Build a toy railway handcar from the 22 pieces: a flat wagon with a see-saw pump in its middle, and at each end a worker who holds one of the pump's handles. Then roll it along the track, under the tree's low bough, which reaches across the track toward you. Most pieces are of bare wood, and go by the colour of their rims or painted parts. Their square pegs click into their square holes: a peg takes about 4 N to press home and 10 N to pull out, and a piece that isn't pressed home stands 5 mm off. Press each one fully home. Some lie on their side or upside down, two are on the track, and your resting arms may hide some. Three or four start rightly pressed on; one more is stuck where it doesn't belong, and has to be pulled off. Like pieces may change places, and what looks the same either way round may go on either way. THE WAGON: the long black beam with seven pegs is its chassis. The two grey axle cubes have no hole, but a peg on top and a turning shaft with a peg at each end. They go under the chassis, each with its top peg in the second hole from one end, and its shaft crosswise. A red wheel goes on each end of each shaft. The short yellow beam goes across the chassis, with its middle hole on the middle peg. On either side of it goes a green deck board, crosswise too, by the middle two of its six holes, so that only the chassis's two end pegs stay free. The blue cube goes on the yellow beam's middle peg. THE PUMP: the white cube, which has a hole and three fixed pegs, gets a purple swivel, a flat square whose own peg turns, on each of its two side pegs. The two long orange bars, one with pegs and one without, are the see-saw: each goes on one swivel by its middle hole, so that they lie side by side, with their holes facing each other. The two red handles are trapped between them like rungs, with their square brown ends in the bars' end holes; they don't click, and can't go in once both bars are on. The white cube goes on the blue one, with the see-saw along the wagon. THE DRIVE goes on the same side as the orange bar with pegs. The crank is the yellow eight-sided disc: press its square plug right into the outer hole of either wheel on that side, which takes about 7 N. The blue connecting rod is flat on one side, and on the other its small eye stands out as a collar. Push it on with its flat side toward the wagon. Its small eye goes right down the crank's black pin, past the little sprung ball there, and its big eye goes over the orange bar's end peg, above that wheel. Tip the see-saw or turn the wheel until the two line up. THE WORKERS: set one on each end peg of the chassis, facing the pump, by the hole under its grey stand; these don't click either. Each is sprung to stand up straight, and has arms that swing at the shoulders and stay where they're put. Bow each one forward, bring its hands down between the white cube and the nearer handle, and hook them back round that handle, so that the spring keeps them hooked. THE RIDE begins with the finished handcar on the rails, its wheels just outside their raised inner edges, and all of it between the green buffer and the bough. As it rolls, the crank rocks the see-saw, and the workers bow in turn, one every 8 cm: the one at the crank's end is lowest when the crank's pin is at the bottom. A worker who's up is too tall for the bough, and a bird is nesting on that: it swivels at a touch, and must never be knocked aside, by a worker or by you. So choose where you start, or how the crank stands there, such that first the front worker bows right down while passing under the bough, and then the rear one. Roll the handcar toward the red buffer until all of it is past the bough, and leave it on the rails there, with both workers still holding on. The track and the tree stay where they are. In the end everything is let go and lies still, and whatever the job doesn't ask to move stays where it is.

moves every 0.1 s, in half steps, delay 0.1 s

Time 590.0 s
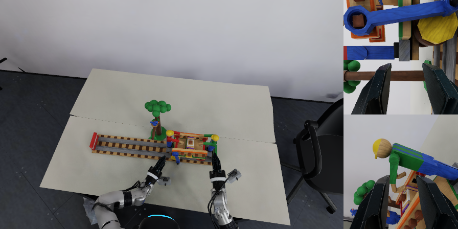C560 R549717329499502600533594499029e561733243 L494748336552501585500600498034e437725281

R504488516499502514500
R503490512499502510500
R503492506
R502492502e489508507
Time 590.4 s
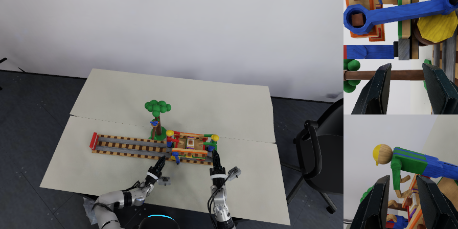C560 R549717331500502600525597498029e557737246 L494748336552501585500600498034e437725280

R500492500e491506507
R500490500
R502490500
R502492500
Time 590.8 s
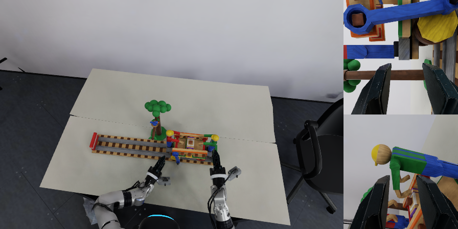C560 R549717331499502600523597498029e556738247 L494748336552501585500600498034e437725280

R502490500
R500490500
R500492500
R500492500
R500492500
R500492500
R500492500
R500492500 L508500517
R500492500 L513500529
